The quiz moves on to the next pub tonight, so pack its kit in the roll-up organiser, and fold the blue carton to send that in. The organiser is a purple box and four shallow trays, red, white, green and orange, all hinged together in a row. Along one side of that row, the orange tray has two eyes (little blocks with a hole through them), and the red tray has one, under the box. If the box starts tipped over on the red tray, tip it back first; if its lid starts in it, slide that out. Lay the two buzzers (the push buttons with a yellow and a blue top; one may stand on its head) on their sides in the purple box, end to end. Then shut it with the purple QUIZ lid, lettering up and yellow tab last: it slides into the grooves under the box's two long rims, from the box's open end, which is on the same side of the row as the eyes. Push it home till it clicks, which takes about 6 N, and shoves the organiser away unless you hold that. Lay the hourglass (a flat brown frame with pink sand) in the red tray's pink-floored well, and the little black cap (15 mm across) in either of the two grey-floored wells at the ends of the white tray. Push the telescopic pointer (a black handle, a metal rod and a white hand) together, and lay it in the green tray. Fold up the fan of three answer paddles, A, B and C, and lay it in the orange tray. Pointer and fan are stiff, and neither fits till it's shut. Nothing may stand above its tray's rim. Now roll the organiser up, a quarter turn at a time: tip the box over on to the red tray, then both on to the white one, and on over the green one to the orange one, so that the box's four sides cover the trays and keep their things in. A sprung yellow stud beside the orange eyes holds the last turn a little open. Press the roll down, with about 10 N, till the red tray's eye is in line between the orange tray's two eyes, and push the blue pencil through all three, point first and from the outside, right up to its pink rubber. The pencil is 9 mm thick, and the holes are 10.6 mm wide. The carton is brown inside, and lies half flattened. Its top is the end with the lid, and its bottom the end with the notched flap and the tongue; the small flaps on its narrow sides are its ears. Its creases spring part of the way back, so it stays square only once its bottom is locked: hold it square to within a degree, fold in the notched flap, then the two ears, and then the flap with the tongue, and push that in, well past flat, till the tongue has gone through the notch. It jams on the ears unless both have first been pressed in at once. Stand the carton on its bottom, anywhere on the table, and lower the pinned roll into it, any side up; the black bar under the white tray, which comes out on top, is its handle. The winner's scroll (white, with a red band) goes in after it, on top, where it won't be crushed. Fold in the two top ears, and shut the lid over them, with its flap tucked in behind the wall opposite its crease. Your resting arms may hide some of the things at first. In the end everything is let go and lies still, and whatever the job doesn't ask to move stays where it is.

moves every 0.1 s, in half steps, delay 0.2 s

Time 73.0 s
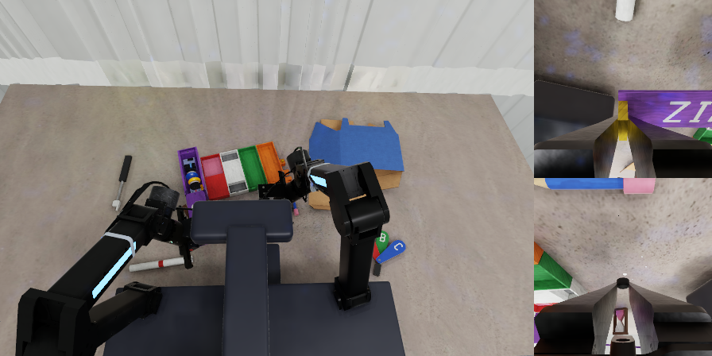C561 R502728349442581493513500401013 L460711312546588508472506596008

R447500547498492498490
R447502547498494498490
R451502543498494498490
R470504528
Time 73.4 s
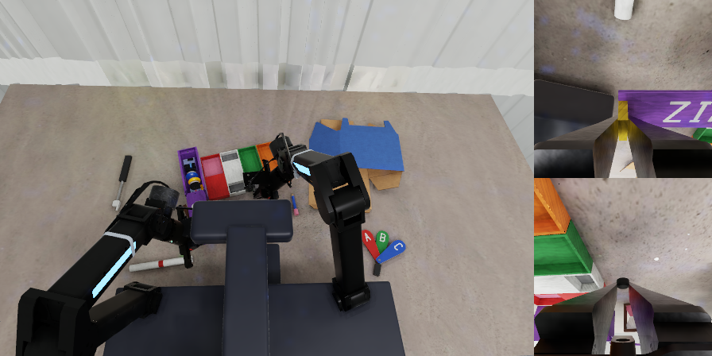C561 R492727357442581489519500402013 L460711312546588508472506596008

R477506523498498498490
R477506523498498498490
R475506523500496498490
R479504519
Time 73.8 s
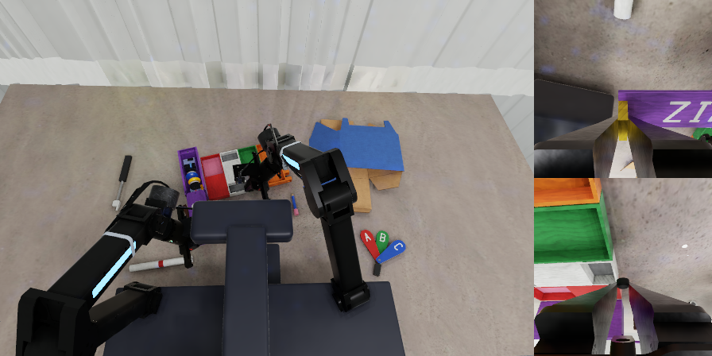C561 R486726363443581487522500402013 L460710313546588508472506596008

R485506515
R489506513
R489508513498498498490
R489508513
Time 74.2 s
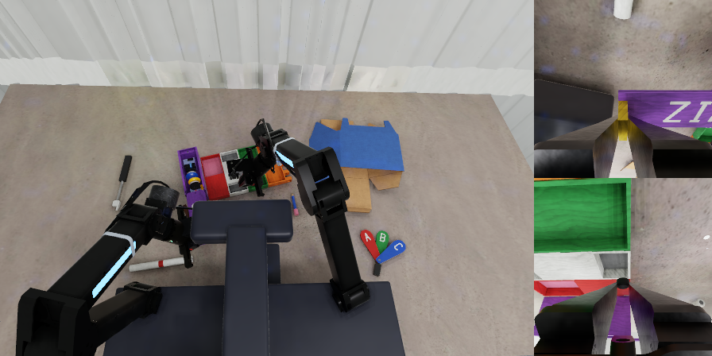C561 R481726366443581486524500403013 L460710313546588508472506596008

R491508512
R492508508
R494508506
R498508504
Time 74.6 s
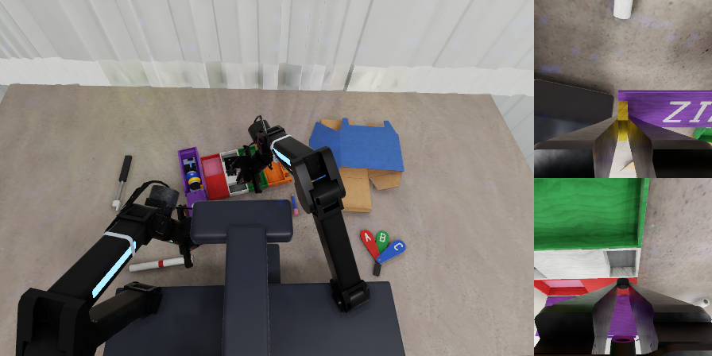C561 R479726368443581485525500403013 L460710313547588508472506596008

R500508504
R500508504
R500508502
R500508502
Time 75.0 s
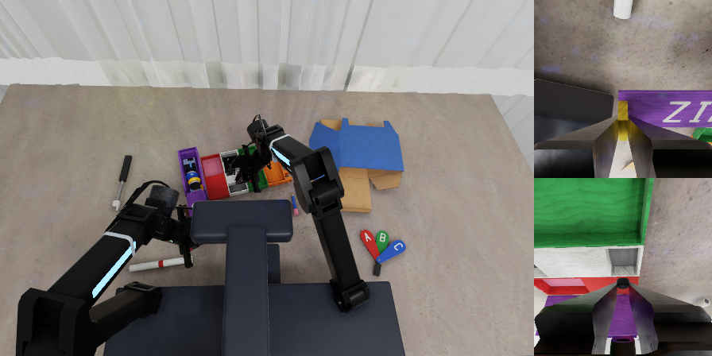C561 R479726368443581485525500403013 L460710313547588508472506596008

R500506502
R502504502
hold
hold
